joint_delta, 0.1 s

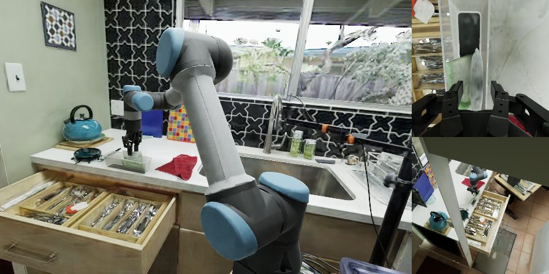R joints -195 -53 78 -115 -90 -39, 720 -52 340, -1 1 -100, 41 -91 -1, 42. Camera -123 483 703, 59 -76 -27, -78 -62 7

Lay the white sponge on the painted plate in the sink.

R499505506487500499501
